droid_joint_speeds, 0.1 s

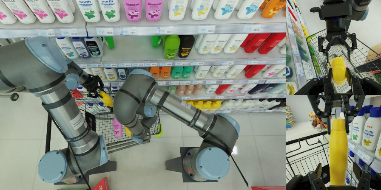R joints -32 -177 -106 80 100 1, 401 178 -198, 33 86 -38, 92 -39 -9, 77. L joints -70 -126 -123 -46 69 -220, 427 216 -123, -25 -48 -84, -90 43 2, 37. Camera -4 -48 948, 37 1 -93, -2 -100 -1

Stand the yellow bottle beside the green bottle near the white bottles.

[0.00, -0.01, 0.03, -0.02, 0.00, 0.00, 0.12, 0.00, 0.00, 0.00, 0.00, 0.00, 0.00, 1.00]
